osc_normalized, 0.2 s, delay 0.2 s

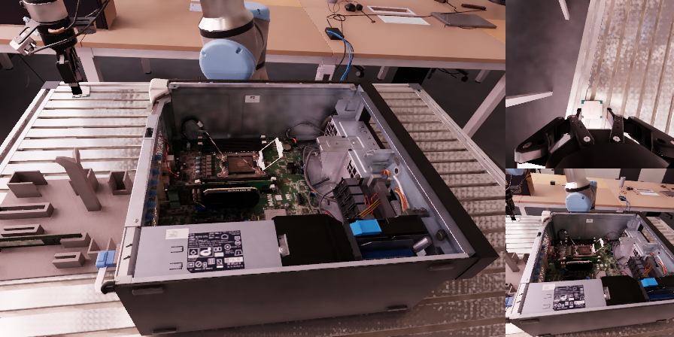R -7 -458 27, 0 -1 -100, 98 21 0, 60. Camera 770 -91 483, -69 13 -72, 11 99 7

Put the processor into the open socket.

[-0.001, 0.001, -0.009, 0.000, 0.000, 0.000, -0.38]
